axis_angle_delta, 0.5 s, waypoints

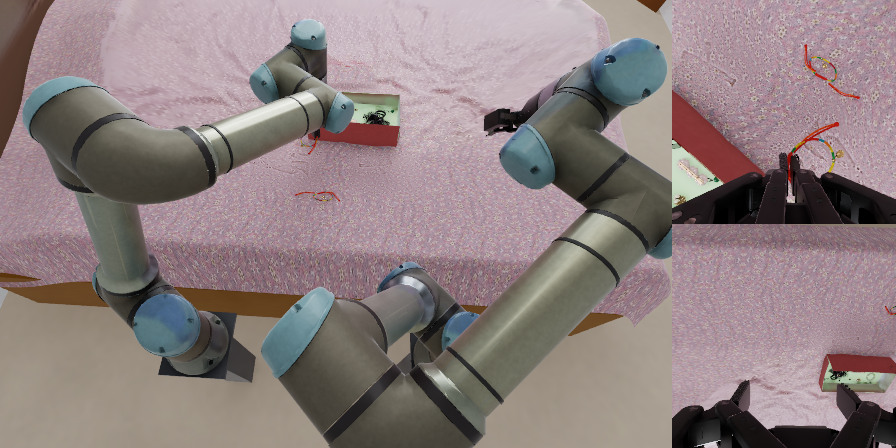R 371 -362 411, 47 1 -88, -2 100 1, 87. L 566 55 149, 0 0 -100, -63 77 0, 5. Camera -159 -45 1004, 46 2 -89, 6 -100 0

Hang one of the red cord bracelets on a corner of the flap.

left position: 1.2 0.5 1.2; rotation: -0.56 0.15 0.81 2.1; gripper: 0.0
